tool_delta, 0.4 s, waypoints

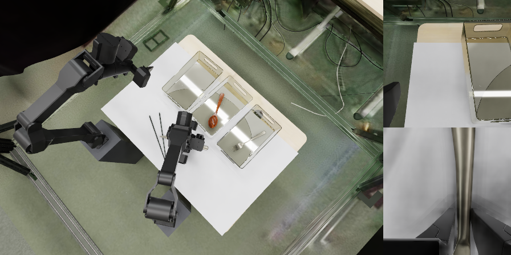R -17 969 115, 15 99 2, -28 6 -96, 10. L -177 705 383, 53 66 53, 71 0 -71, 86. Camera 983, 0 98 19, 100 0 0

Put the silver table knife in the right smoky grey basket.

R514494402495500499490 L500500500
